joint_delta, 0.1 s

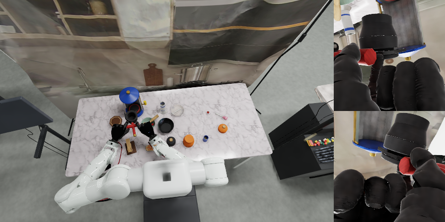R joints -83 -89 38 -79 -93 22 -34, 418 184 211, 46 80 -40, -64 -2 -77, 18, tips 7 -146 196, -5 -161 185, -12 -132 120, 20 -127 119, 24 -145 107. L joints 124 -20 -82 -113 46 11 41, 411 252 218, 46 -65 -60, 83 9 54, 29, tips -14 138 209, -8 170 194, -15 134 118, 3 130 109, 11 131 104. Camera -125 -11 1367, 48 -2 -88, -9 -100 -3

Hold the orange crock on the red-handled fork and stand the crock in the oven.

R500500500500500500500482t500500500 L561553447439472558425502t501500500
